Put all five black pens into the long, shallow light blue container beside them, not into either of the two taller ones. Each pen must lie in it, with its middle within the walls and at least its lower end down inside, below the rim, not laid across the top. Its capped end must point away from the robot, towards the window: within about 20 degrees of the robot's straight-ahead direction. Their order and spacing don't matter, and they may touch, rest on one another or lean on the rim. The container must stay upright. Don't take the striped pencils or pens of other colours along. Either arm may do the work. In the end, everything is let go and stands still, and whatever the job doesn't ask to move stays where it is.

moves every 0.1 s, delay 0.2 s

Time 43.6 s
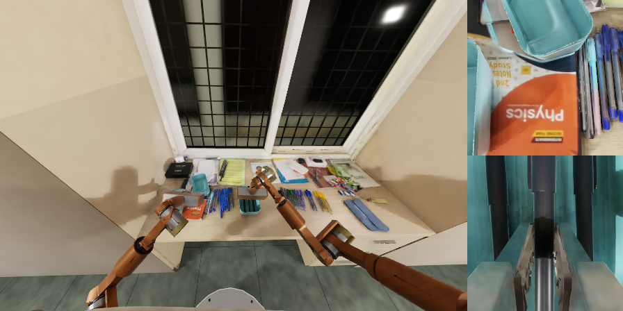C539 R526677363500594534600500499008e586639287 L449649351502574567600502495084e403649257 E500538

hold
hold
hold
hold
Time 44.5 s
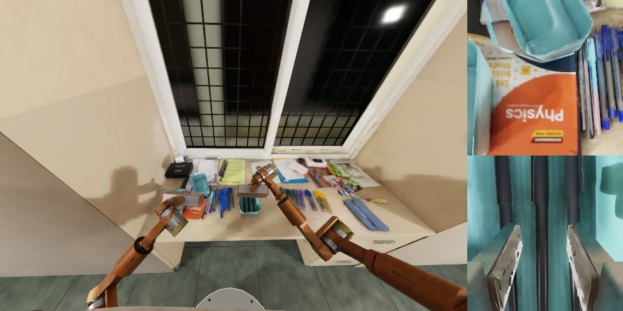C539 R527669363501594534600500498022e586637290 L449649351502574567600502495084e403649257 E500538

R503495500
hold
hold
hold
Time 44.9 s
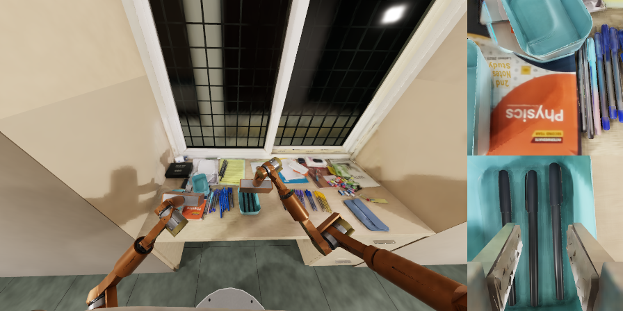C539 R529661363500594534600500498022e590636293 L449649351502574567600502495084e403649257 E500538

R525508505499498501500e521506496
R584522515499495501500e567515486
R632525518500494500500e601515474
R615516510501496498500e586508474
R554505502e540501487
R511501499
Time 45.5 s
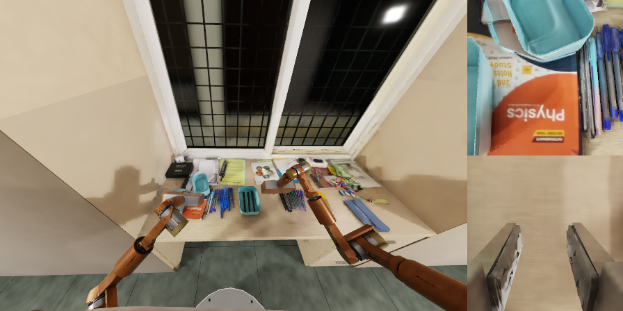C539 R565669367497594533600501506022e612640287 L450649351502574567600502495084e403649257 E500538

hold
hold
hold
hold
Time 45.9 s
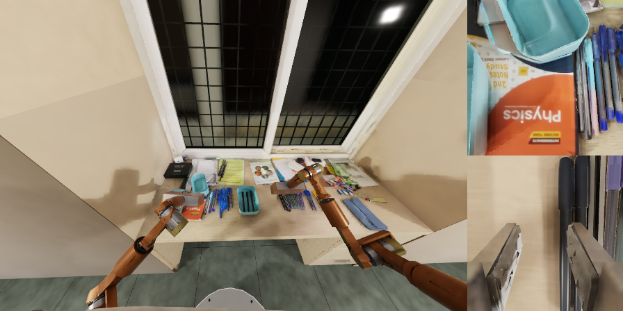C539 R573670368498594534600499507022e620640284 L449649351502574567600502495084e403649257 E500538

R500506501
R501512500
R501514500
R502514500
R502514500
R502515499
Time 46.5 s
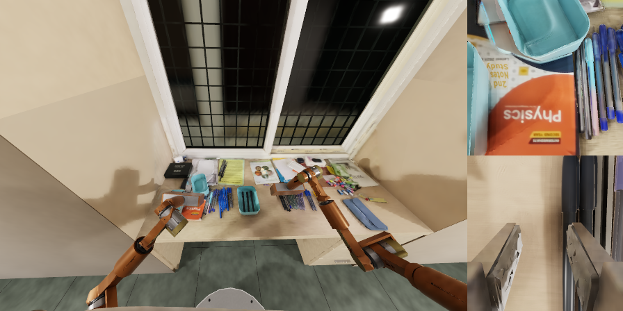C539 R573673368497594534600500507022e621641282 L449649351502574567600502495084e403649257 E500538

R501511499
R501509500
R500510500
R495506499
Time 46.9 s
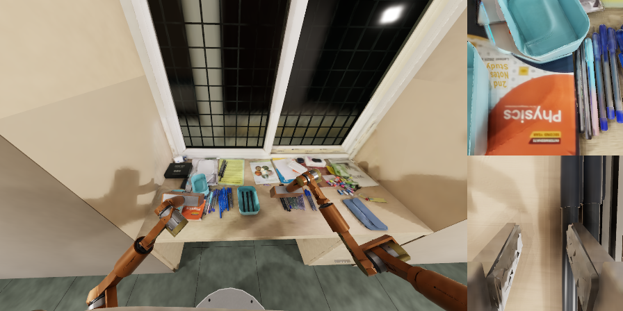C539 R574679368498594534600500507022e622642280 L449649351502574567600502495084e403649257 E500538

R490501499
R489501499
R488500499
R493500499
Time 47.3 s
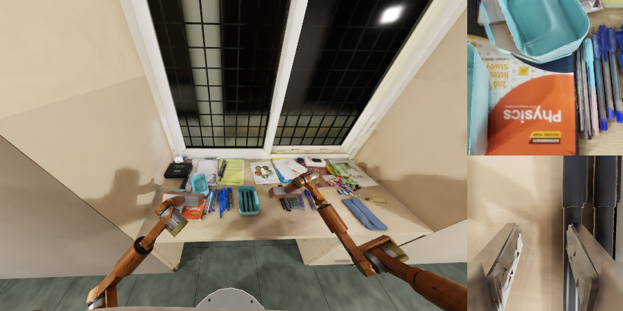C539 R572680368498594535600499507022e620642280 L449649351502574567600502495084e403649257 E500538

R497497500
R499493500
R507482498
R516472497
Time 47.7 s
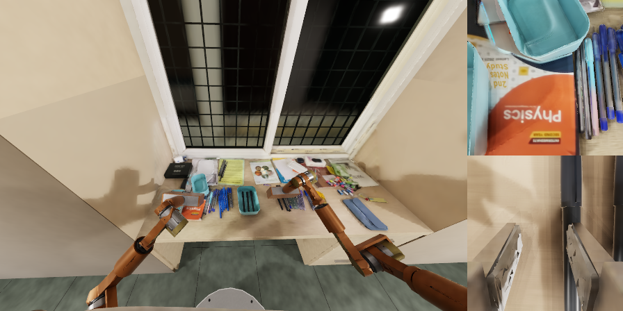C539 R570680368498594534600499507022e619642280 L449649351502574567600502495084e403649257 E500538

R512482499
R504495500
hold
hold
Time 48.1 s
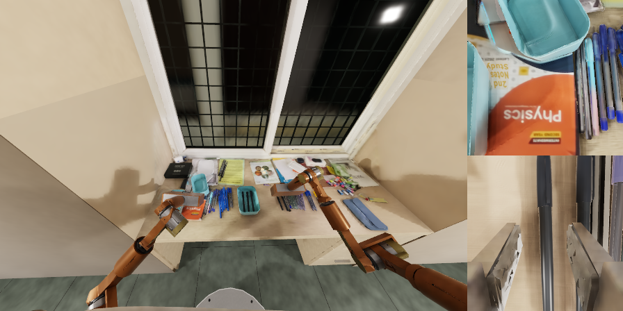C539 R574672367498594535600500507022e621641282 L449649351502574567600502495084e403649257 E500538

R500506499
R500512499500499500500
R501515498500498500500
R501514498
R501513498500499500500
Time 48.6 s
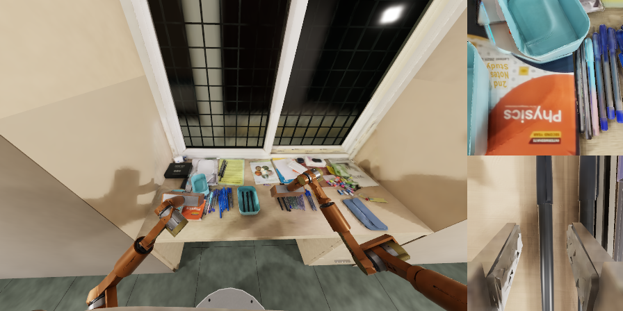C539 R573675367497594535600500508022e622642280 L449649351502574567600502495084e403649257 E500538

R501513499
R501514499
R500509499
R500503500500499500484
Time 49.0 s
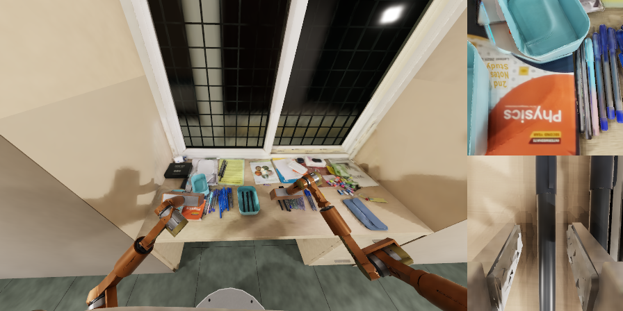C539 R574681366497594535600500509022e623643277 L449649351502574567600502495084e403649257 E500538

R500500501500499500484
hold
hold
hold
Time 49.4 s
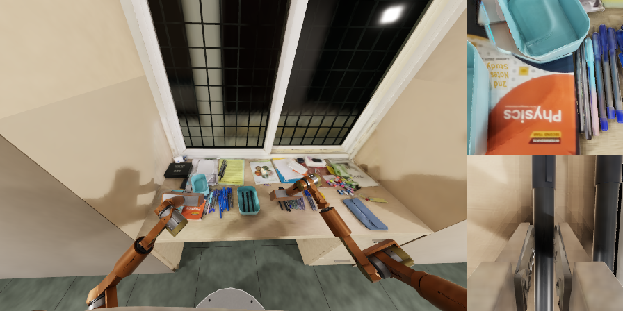C539 R574682366497594535600500510008e623643277 L449649351502574567600502495084e403649257 E500538

hold
R499481500
R499462500
R490455501
R482456500
R487473500
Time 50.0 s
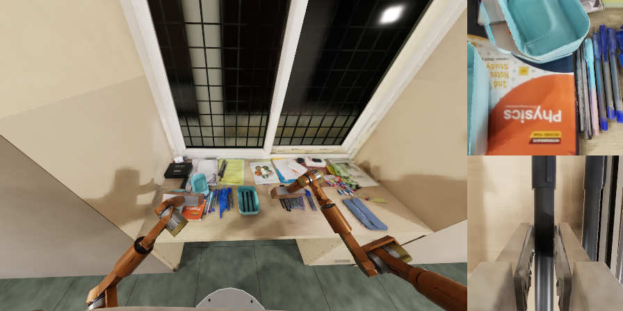C539 R573673365497594534599500510008e622642280 L449649351502574567600502495084e403649257 E500538

R496492501
hold
hold
hold
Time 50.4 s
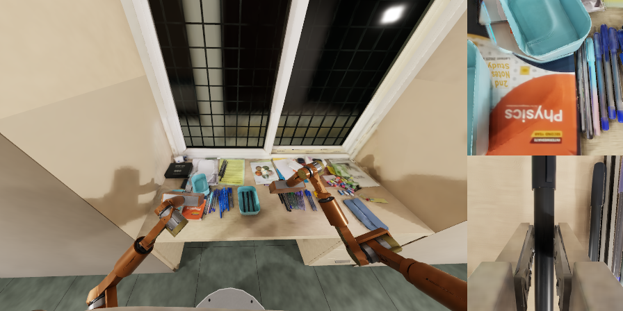C539 R569664365496594535599500511008e617639286 L449649351502574567600502495084e403649257 E500538

hold
R468503500499500501500e480498509
R400505498498500502500e437492525
R354501491499498501500e406481534
R377492488502496499500e421479526
R445493494502497499500e464488511
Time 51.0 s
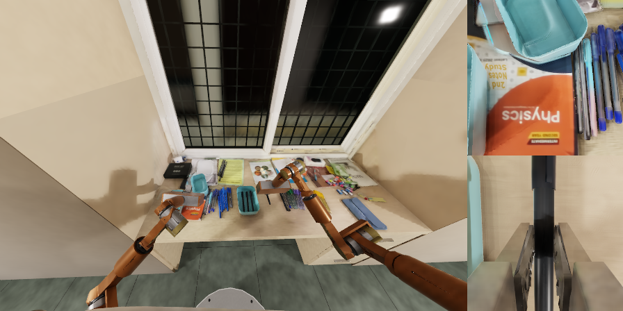C539 R543666365496595532600501509008e605638291 L449649351502574567600502495084e403649257 E500538

R488497499
hold
hold
hold
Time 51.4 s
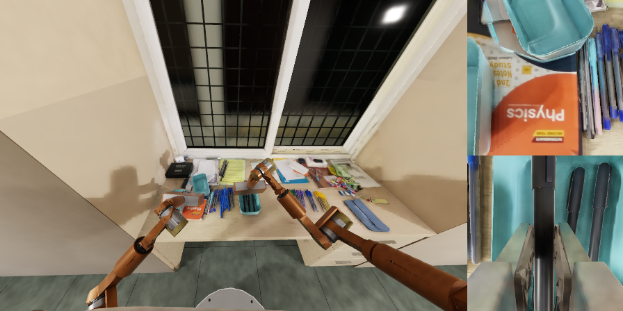C539 R520664362495594534599501513008e588633297 L449649351502574567600502495084e403649257 E500538

hold
R503500500501503500500e498501498
R506500499500509500500e494502494
R507501498500510500500e493502494
R502500499500504500500e496501497
hold
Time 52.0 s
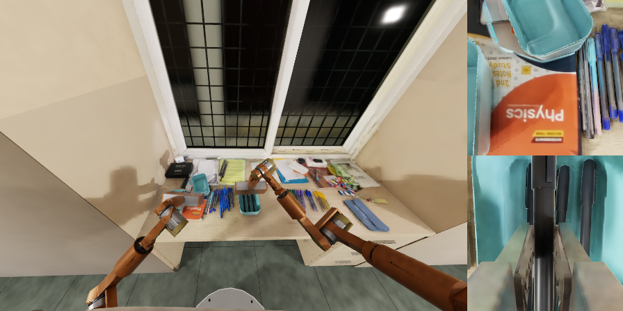C539 R523664363498594534600500504008e587634296 L449649351502574567600502495084e403649257 E500538

hold
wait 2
R501506500
R501512500
R500514499
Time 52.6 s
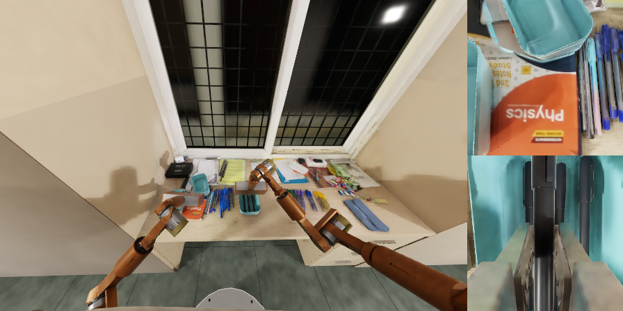C539 R523664362499594534600501502008e586634295 L449649351502574567600502495084e403649257 E500538

R500514499
R501509500
R501510500
R500513500
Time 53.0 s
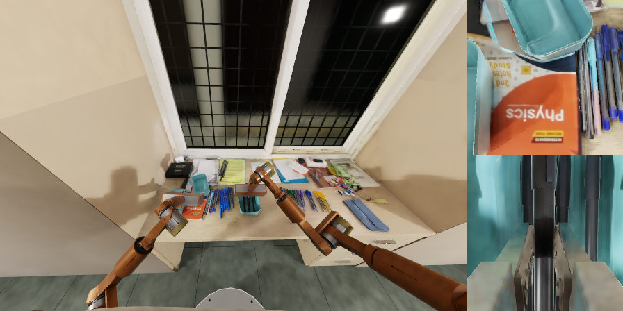C539 R523670362499594534600501503008e587635293 L449649351502574567600502495084e403649257 E500538

R500515500
R500514500
R500509500
R500507500
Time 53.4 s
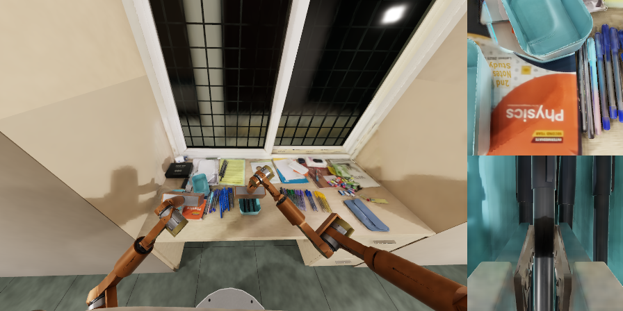C539 R523675363498594534600501503008e588637292 L449649351502574567600502495084e403649257 E500538

R500509500
R501506499500501500508
R501502499500500500508
hold
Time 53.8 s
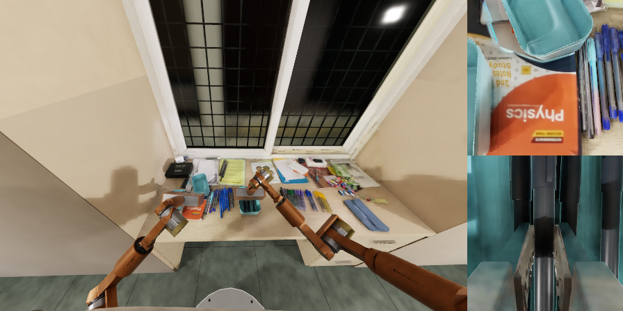C539 R523678363499594534600501502010e588637291 L449649351502574567600502495084e403649257 E500538

hold
hold
hold
R500480500500500500507
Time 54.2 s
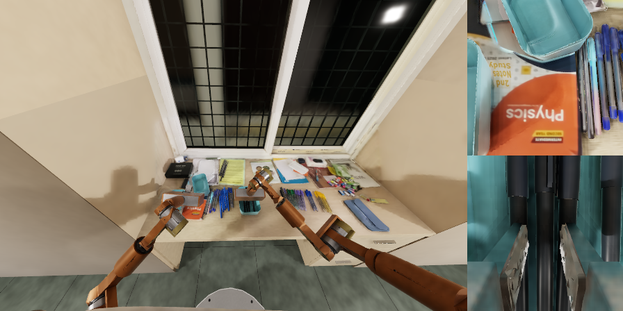C539 R523679363499594534600500502015e588637291 L449649351502574567600502495084e403649257 E500538

R500460500500500500507
R505457502
R512464501e498494508
R508481500e498498502
R502495500
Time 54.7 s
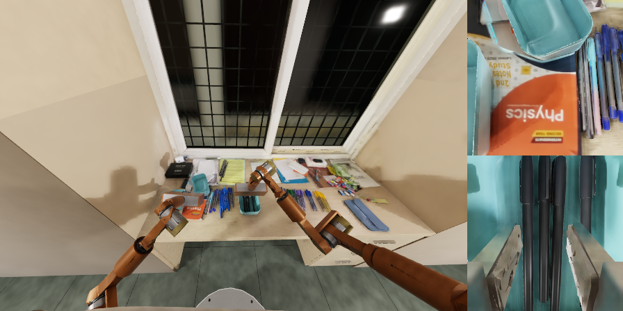C539 R524665362499594534600500503022e587635294 L449649351502574567600502495084e403649257 E500538

hold
hold
R515504504e511502499
R552514512498501501500e541508495
R594522517e573512488
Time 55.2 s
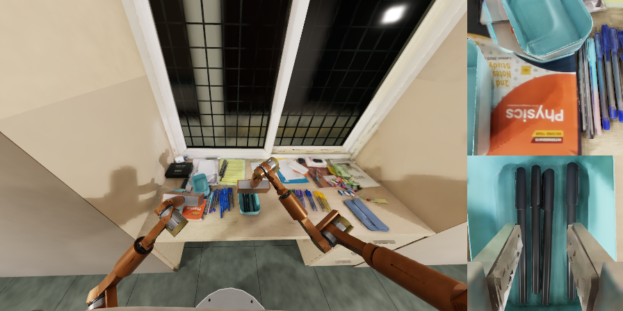C539 R526662362498594535600501503022e590635294 L449649351502574567600502495084e403649257 E500538

R618520516500500500500e590510480
R610511510501499499500e584504477
R576504504501500498500e557499483
R531501500e524498493
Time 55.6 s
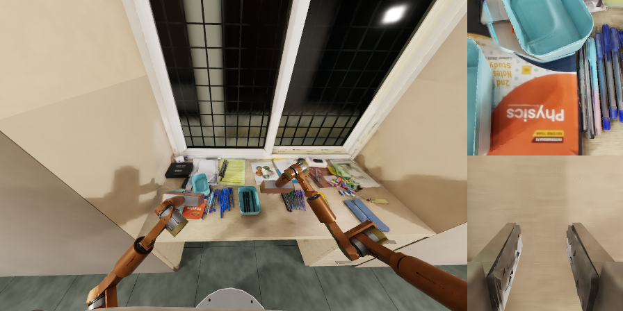C539 R564669368498594533600501503022e614638289 L449649351502574567600502495084e403649257 E500538

R506500500
hold
hold
hold
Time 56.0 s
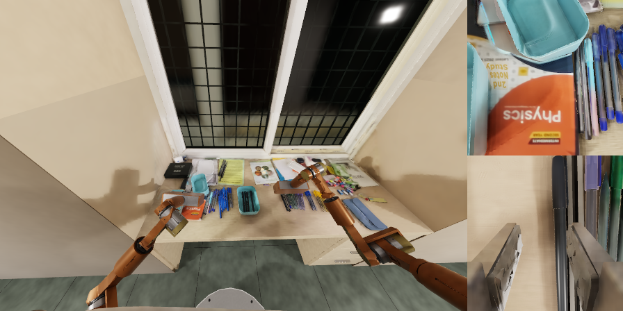C539 R578670368499594534600500503022e627638285 L449649351502574567600502495084e403649257 E500538

hold
R500506500
R500512500500499500500
R500514500
R501515499500499500500
R500515499
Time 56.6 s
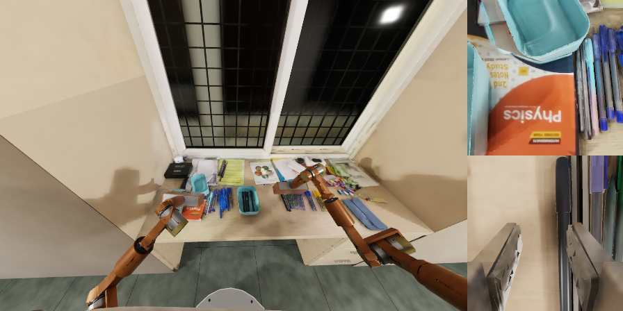C539 R577672369498594535600500504022e627639284 L449649351502574567600502495084e403649257 E500538

R500514499500498500500
R500510500
R500509500
R500510500
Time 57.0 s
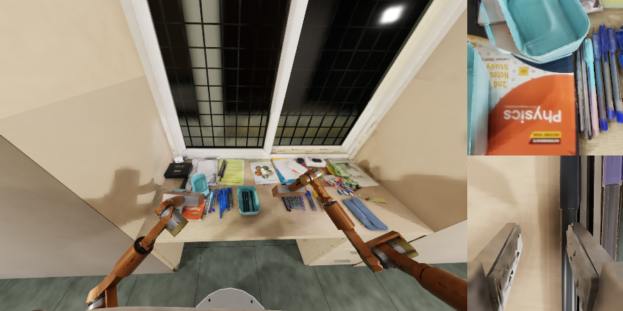C539 R577678369498594535600500506022e628640282 L449649351502574567600502495084e403649257 E500538

R495506499
R490501499
R489501499
R489501499
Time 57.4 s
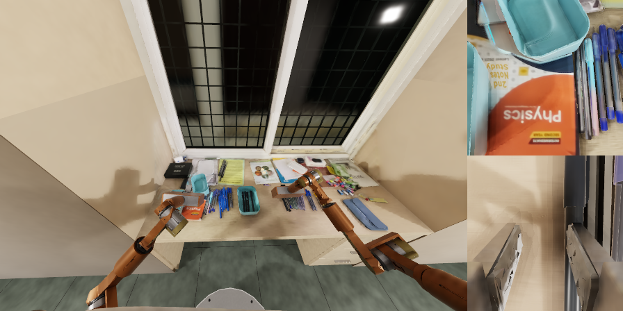C539 R576680369498594535600500507022e627640281 L449649351502574567600502495084e403649257 E500538

R493500499
R497496500
R499493500
R507482498
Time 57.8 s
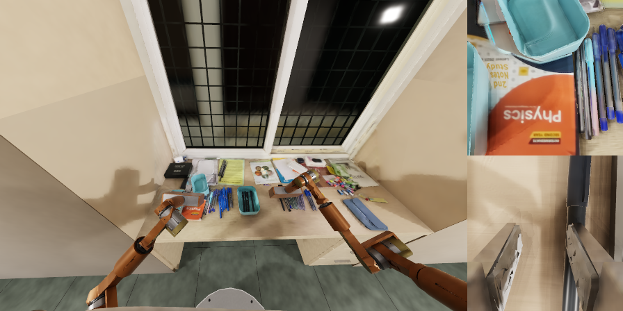C539 R573680369498594535600500507022e625640282 L449649351502574567600502495084e403649257 E500538

R516472496
R511482498
R503495500
hold
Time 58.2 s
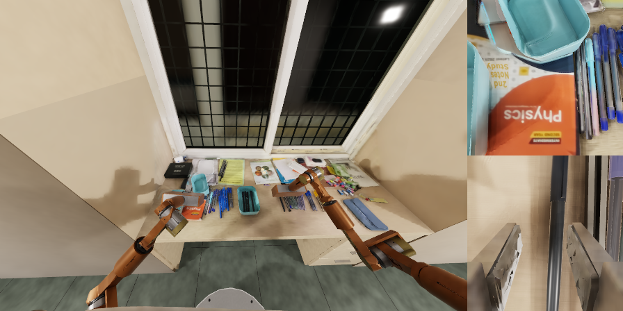C539 R576673367498594534600500506022e627639283 L449649351502574567600502495084e403649257 E500538

hold
R500506500500501500500
R500512499500502500500
R500514498500503500500
R500514498
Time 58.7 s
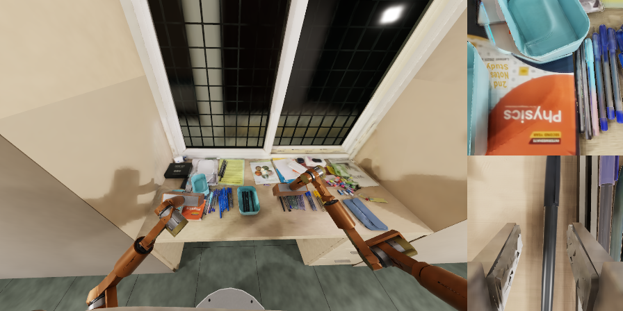C539 R576674367498594535600500506022e627639283 L449649351502574567600502495084e403649257 E500538

R501513498500502500500
R501513499
R500514500
R500509500
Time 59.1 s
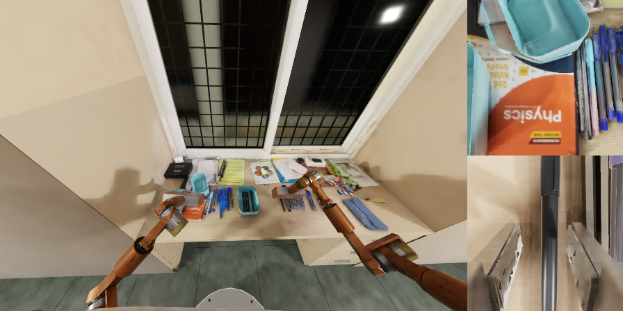C539 R577679367499594535600500502022e627641280 L449649351502574567600502495084e403649257 E500538

R500503500500500500484
R500500500500500500484
hold
hold
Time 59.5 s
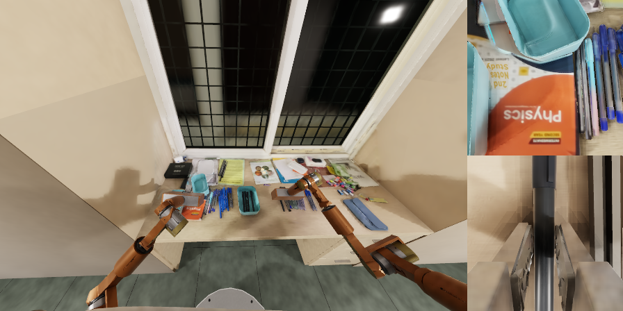C539 R577683367499594534600500502009e627641279 L449649351502574567600502495084e403649257 E500538

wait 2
R499481500
R499462500
R490455501
R482455500
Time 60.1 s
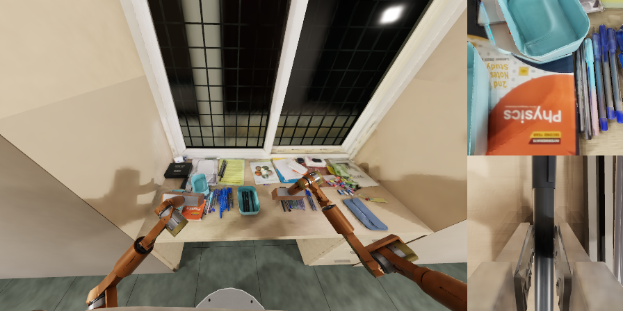C539 R577678365499594533600500502008e626641280 L449649351502574567600502495084e403649257 E500538

R488473501
R495492501
hold
hold
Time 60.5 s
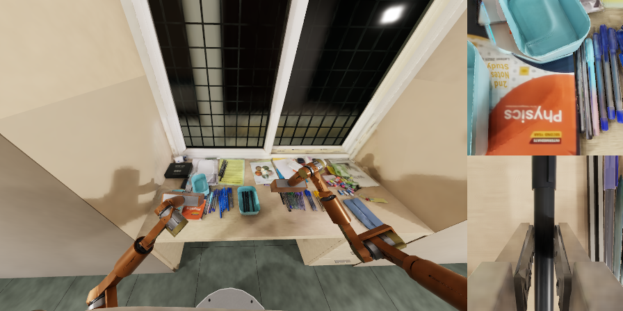C539 R572663366498594535600501503008e622638288 L449649351502574567600502495084e403649257 E500538

hold
R472503500499499500500e481500507
R410505498499495501500e440496520
R365501492500491501500e410490526
R385494489501491500500e423487520
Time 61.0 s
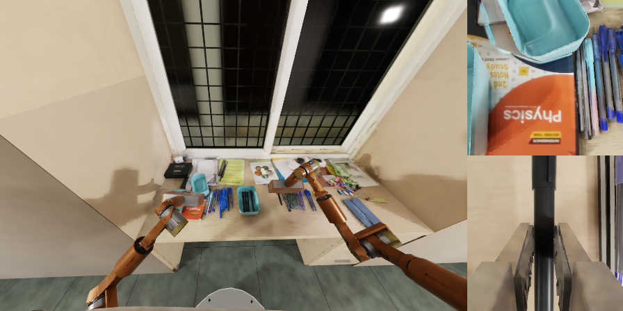C539 R563666366499594533600500503008e616637290 L449649351502574567600502495084e403649257 E500538

R447494493501495499500e464492509
R489497499
hold
hold
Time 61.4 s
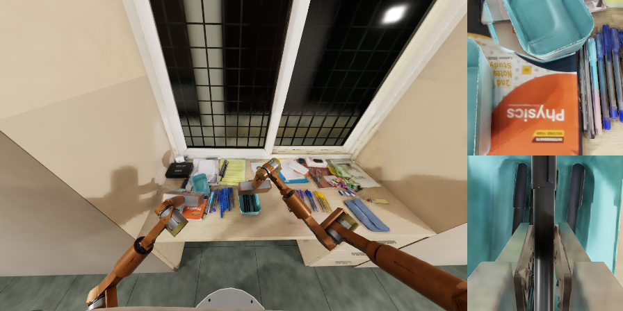C539 R527664363495594534599500513008e592634297 L449649351502574567600502495084e403649257 E500538

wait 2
R502500499500504500500e499501498
R506500497500510500500e496502495
R507500496500511500500e496503494
R503500497500505500500e498502497
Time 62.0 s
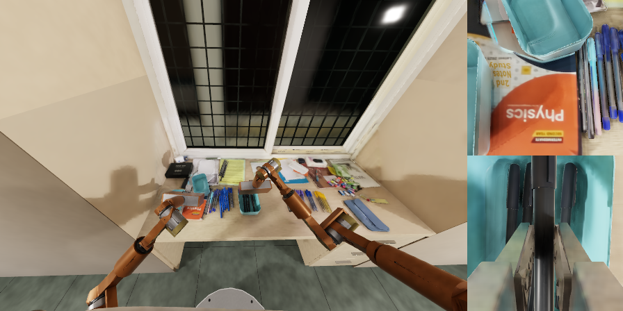C539 R528664363498594534600500508008e592634297 L449649351502574567600502495084e403649257 E500538

hold
hold
hold
hold
